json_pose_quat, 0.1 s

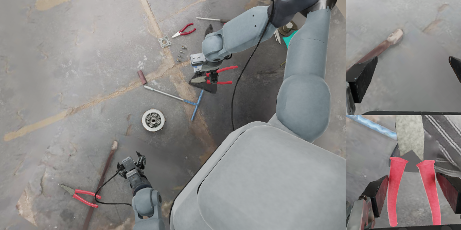R 276 -372 106, -12 -2 -99, 75 -66 -8, 63. L 322 160 124, 64 -16 -75, -31 -95 -6, 88. Camera 156 46 1332, 11 -13 -98, -76 -65 0
{"right": {"position": [0.276, -0.372, 0.106], "rotation": [0.018, -0.908, -0.414, 0.059], "gripper": 0.063}, "left": {"position": [0.322, 0.160, 0.124], "rotation": [0.027, 0.922, -0.160, 0.351], "gripper": 0.088}}

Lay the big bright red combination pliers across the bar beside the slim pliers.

{"right": {"position": [0.285, -0.347, 0.109], "rotation": [0.021, -0.937, -0.343, 0.058], "gripper": 0.022}, "left": {"position": [0.321, 0.138, 0.128], "rotation": [0.037, 0.914, -0.188, 0.358]}}
